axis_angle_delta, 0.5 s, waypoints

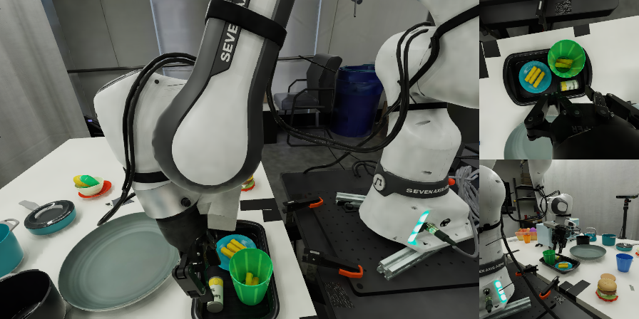R 409 113 67, -22 9 -97, 16 99 6, 63. Camera 365 380 449, -5 -88 -48, -100 8 -4

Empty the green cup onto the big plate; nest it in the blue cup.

position: -1.8 -0.9 6.0; rotation: 0.37 0.00 -0.93 36.9; gripper: 6.2
